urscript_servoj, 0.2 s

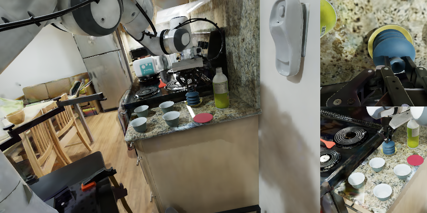R joints 12 58 17 -66 -15 127 -22, 724 311 95, 6 8 -100, -76 65 1, 27. Camera 229 -386 393, 36 85 -38, 85 -47 -23
servoj([0.2015, 1.0057, 0.2959, -1.1523, -0.2532, 2.2196, -0.3903])
rq_move(177)

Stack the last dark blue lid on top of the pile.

servoj([0.1994, 1.0011, 0.2951, -1.1678, -0.2548, 2.2437, -0.3887])
rq_move(254)
